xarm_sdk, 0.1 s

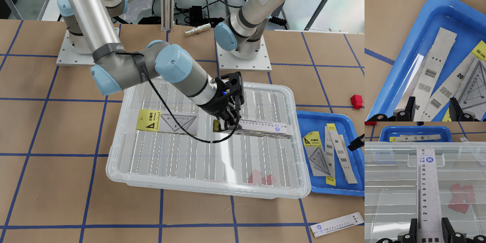R 525 216 222, 6 66 -75, 100 -9 0, 34. L 547 676 105, 1 1 -100, 37 -93 0, 47. Camera 870 7 830, -49 6 -87, 2 100 6
right.set_servo_cartesian([524.7, 216.4, 221.8, 179.9, -41.7, 85.1])
right.set_gripper_position(332)
left.set_servo_cartesian([547.4, 675.9, 104.5, -179.8, -0.7, 21.8])
left.set_gripper_position(454)

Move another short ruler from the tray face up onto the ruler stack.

right.set_servo_cartesian([524.6, 216.2, 219.9, 179.9, -41.7, 85.1])
right.set_gripper_position(547)
left.set_servo_cartesian([547.2, 684.3, 46.1, -179.7, -0.8, 0.7])
left.set_gripper_position(452)
